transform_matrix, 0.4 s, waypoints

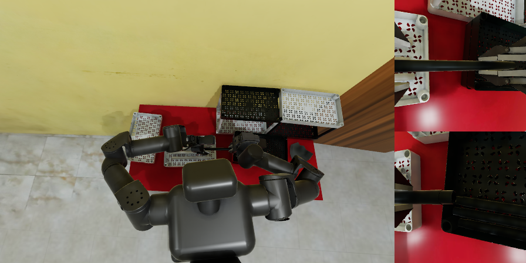R 274 -181 150, 2 26 -97, -100 10 1, 17. L 290 -37 149, -6 -52 -85, -99 11 0, 45. Camera 25 26 1290, 31 -2 -95, -9 -100 -1
right matrix: -0.095 -0.995 0.020 0.274 -0.962 0.097 0.256 -0.181 -0.256 0.005 -0.967 0.150; gripper: 0.017
left matrix: -0.096 -0.994 -0.061 0.290 -0.844 0.114 -0.524 -0.037 0.528 0.001 -0.849 0.149; gripper: 0.045

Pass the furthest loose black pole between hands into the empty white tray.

right matrix: -0.095 -0.995 0.021 0.274 -0.962 0.097 0.256 -0.181 -0.257 0.004 -0.966 0.150; gripper: 0.000
left matrix: -0.100 -0.993 -0.066 0.289 -0.844 0.120 -0.523 -0.041 0.527 0.003 -0.850 0.141; gripper: 0.041
